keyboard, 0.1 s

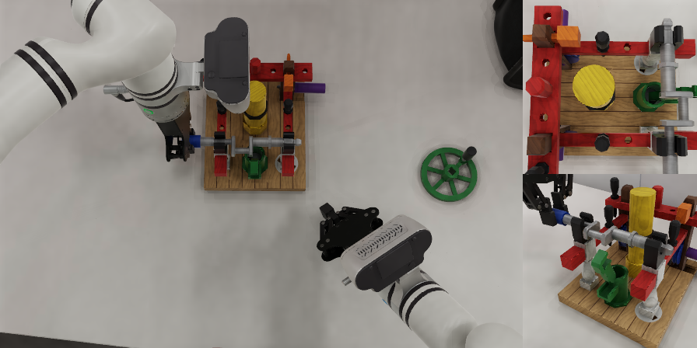R 90 959 222, -44 62 65, 83 0 55, 0. L -97 901 304, 8 100 -2, -1 -2 -100, 16. Camera 1018, 0 96 28, 100 0 0

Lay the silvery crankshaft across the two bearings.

L> d2 x16
